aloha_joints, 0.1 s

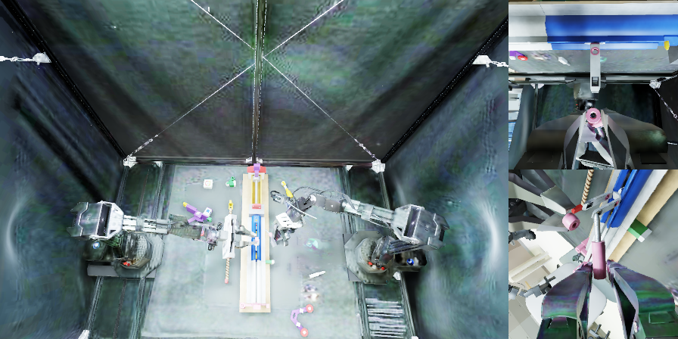R joints -27 -8 30 52 55 10, 34 -81 199, -44 55 -71, 28 -67 -69, 12. L joints 5 -5 41 25 -8 158, 30 1 174, 1 -87 -49, 100 1 1, 16. Camera -208 17 1216, 45 -1 -89, 2 -100 2
[0.088, -0.079, 0.709, 0.441, -0.148, 2.751, 0.27, -0.463, -0.137, 0.527, 0.914, 0.952, 0.170, 0.20]

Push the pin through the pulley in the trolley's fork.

[0.088, -0.079, 0.709, 0.441, -0.148, 2.751, 0.00, -0.468, -0.122, 0.508, 0.916, 0.938, 0.171, 0.00]
